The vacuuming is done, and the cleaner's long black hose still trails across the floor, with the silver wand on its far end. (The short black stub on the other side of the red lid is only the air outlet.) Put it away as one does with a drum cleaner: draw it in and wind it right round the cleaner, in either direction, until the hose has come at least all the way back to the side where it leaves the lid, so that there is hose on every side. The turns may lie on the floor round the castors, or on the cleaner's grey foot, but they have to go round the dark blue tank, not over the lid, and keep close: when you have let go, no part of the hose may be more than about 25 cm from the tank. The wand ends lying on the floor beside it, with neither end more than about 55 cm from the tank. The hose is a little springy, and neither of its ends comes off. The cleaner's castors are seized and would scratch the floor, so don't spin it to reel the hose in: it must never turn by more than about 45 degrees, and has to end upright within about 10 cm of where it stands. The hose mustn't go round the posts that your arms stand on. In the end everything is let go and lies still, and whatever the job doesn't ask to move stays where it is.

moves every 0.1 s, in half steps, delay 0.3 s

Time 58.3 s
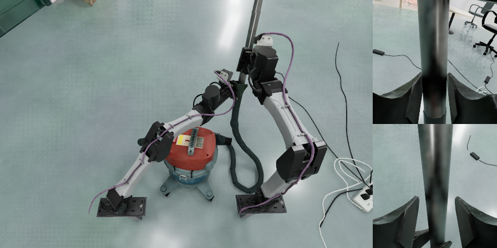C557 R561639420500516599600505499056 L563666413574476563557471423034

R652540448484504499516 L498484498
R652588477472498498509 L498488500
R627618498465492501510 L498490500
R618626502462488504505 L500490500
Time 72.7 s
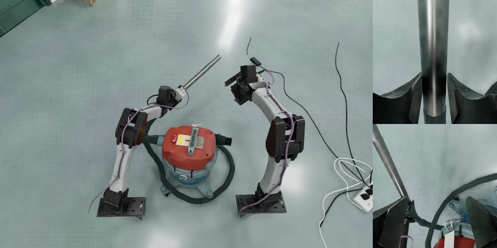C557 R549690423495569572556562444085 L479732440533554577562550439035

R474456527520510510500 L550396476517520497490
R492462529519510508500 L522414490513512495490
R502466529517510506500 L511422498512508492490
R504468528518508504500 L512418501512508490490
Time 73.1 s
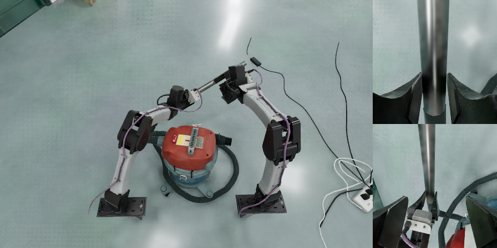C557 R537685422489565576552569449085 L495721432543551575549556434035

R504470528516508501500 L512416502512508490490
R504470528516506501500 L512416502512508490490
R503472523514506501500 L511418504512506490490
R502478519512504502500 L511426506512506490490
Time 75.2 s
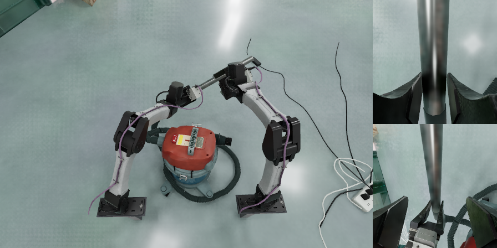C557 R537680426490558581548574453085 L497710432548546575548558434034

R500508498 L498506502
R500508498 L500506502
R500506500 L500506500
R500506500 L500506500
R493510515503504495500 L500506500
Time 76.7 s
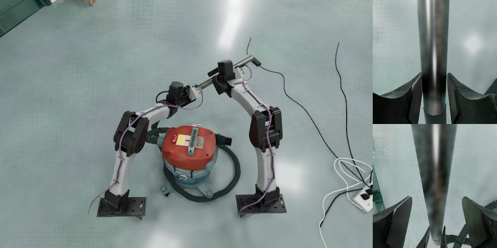C557 R532691444497557582550572452068 L496710432547545576549558435034

R509514516503502495500 L498504500
R509514516503502495500 L498504500
R509514516503502495500
R507514514
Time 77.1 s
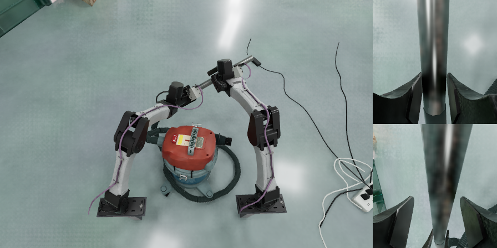C557 R532690445497556583550573453068 L497710432547545576549558435034

R506508509
R503500507
R502496502
R500496502
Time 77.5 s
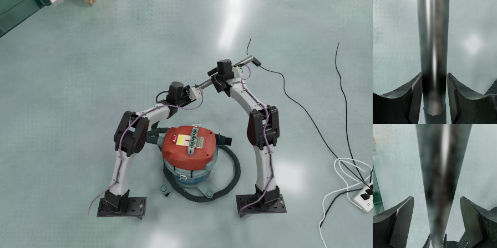C557 R533692447499555583551572453068 L496710432547545576549558435034

hold
hold
hold
R500504500500500500492
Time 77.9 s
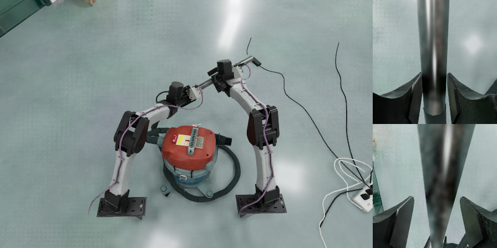C557 R533692447499554584551572454068 L496711432547545576549558435034

R502508500500500500492
R504510501500500500488
R504512499500500500493
R502514498498500500489
R501518496496500499493
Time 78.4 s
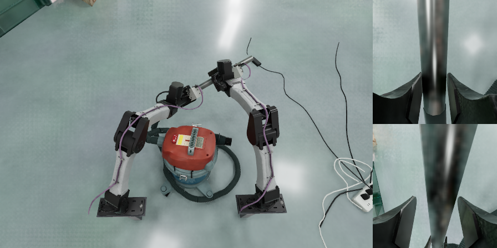C557 R533691448499554584551573454058 L496711432547545576549558435034

R501520494
R499518494
R499518494
R499518494
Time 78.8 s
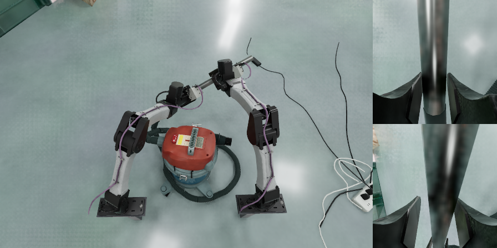C557 R534691448499553585551573455048 L496711432547545576549558435034

R501516494496500499460
R499512496498498500460
R498504498500498502467
R498502498500498500467
R498500498500498500467
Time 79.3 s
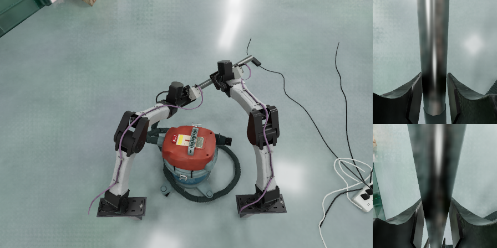C557 R534693448500554584551573454033 L496711432547545576549558435035

hold
hold
hold
hold
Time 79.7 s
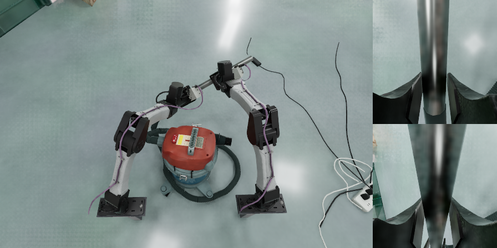C557 R534693448500554584551573454033 L496711432547545576549558435034

hold
R498498498
R498496498
R498496498
R498496498
R498496498
R498496498
R498496498
hold
R500496498 L502496498500500500532
L502496500500500500532
R500496498 L500496500500500500528
R497482504 L495508497
R497480505503502505490 L495508497
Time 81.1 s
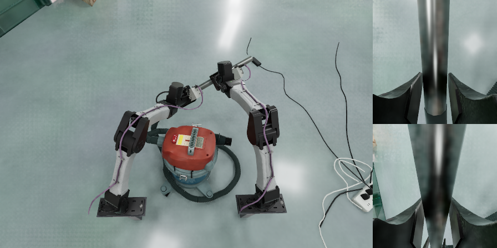C557 R534696447500555583553571453033 L497710433548544576549559435065

R497480505503502505490 L495508497
R497480505503502505490 L495508497
R497482505503502505490 L487500483
R499482506503502505490 L480492469
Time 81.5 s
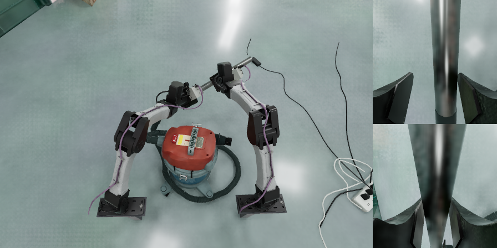C557 R534696447500556583553571453033 L497710433548544576548559435066

R499482506503502505490 L460476438497498504513
R498482508505502505490 L444464415497498504513
R503498495505508507490 L429454401498498502517
R510514484504514509490 L423456398496498501509
R522548456499524512490 L415470398491494502506
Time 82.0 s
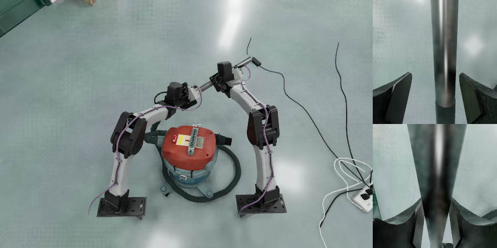C557 R534695446499557582553570452033 L494705426548544576549559435078

R538560435499534516490 L406484402485492503500
R548554426501542516490 L400496401475486501500
R549544431505544517490 L397508397465480499500
R548550439505544517490 L396520392456472495500
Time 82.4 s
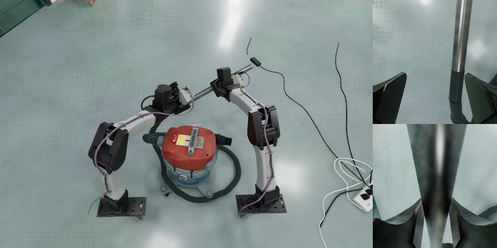C557 R537710439503564577546567442033 L483689412548537580552561440087

R549568441500544518490 L392532391447464491500
R552582448494542517490 L384542392437454489500
R555590452492542517490 L376550392432446486500
R561602464488538516490 L371550395424438482500
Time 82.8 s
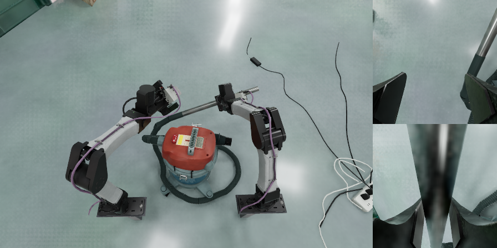C557 R545724427514570570530565430033 L469674400543535583562555445087

R568624469483538515490 L370536399425432480500
R575648475474536515490 L368524400423424476500
R572662470468534518490 L367526396420420473500
R565660471465530521490 L371534395416420470500
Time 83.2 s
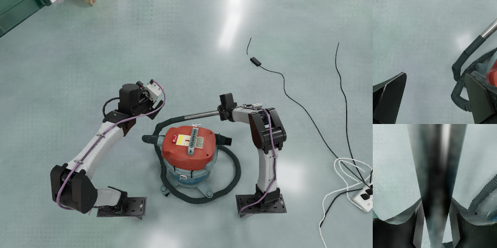C557 R552737420519577562515560421033 L451669389527548584581536454087

R556650477464526523490 L379540397414422470500
R552644476462522525490 L406560411420438473500
R554648468460522526490 L433578418423450478500
R559652455453520527490 L466588427436470484500
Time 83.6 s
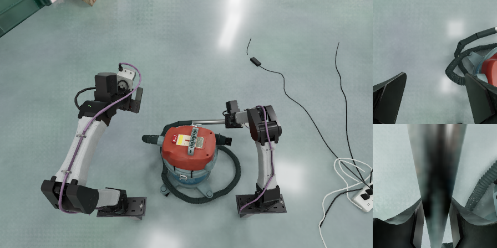C557 R563761417521587544499545411033 L431657382506560579598513483087

R563656444449520528490 L488578440447482491500
R556652438449518528490 L496570452458490493500
R549646435451516527490 L498562463464494496500
R528622434458512524490 L496558469466494497500
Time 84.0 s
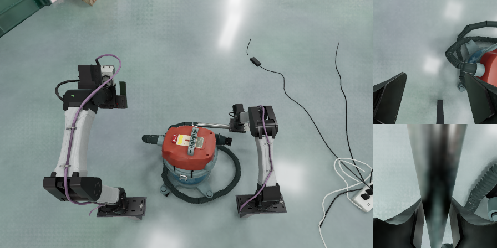C557 R573782418512595527487529405033 L423659376498573568600502500087

R514600433463508521490 L496558471468496497500
R505580438470508516490 L498550473472496498500
R502572441473506513490 L498536473480498500500
R505572440473508511490 L499522477486498499500
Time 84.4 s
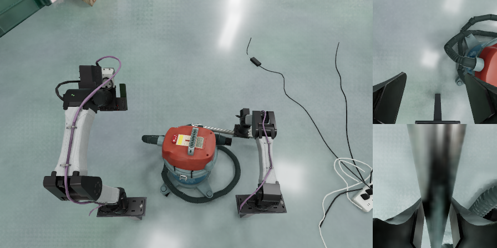C557 R580800416503599513480513403033 L423662375498578563600501501087

R505574438473508511490 L499516484490498500500
R506562434474508509490 L500512490494500501500
R506548434476508505490 L499510494
R505536436477508503490 L500508498
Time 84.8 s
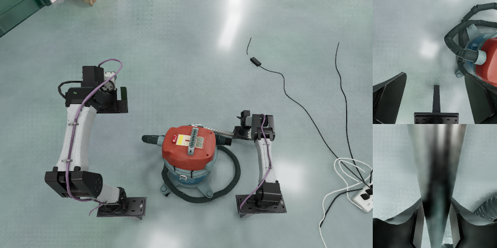C557 R580806417498599511480511403033 L423665372498582557600500502087

R504532442479508502490
R504532442479508502490
R504532442479508502490
R504530444479508502490
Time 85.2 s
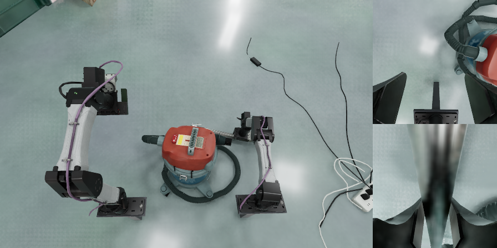C557 R581808416497599510479509403033 L423666371498583555600500503087

R503528449483506503490
R500520461487504501490
R497510475492500500490
R497504487 L500496502
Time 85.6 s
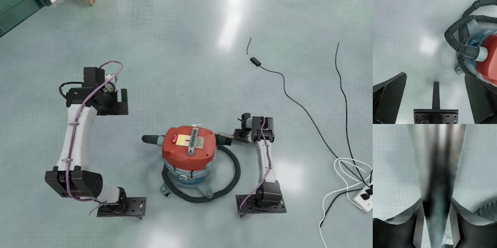C557 R581811412495600504476503403033 L423667371498583555600500503087

R497502493 L500496502
R497502495 L500496502
R497502495
R498502498
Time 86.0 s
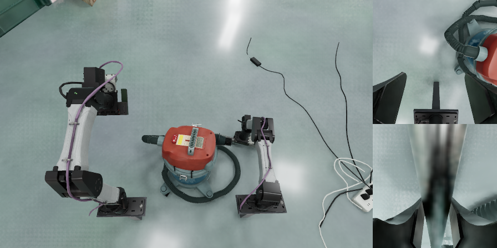C557 R581812410495600502474500403033 L423667371498583555600500503087

hold
hold
hold
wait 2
R500498502500498500514
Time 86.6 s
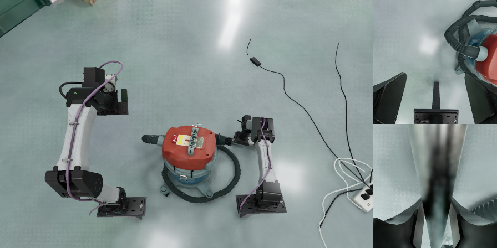C557 R581812409495600501474499403033 L423667371498583555600501502087

R500498502500498498512
R500498502500498498511
hold
hold
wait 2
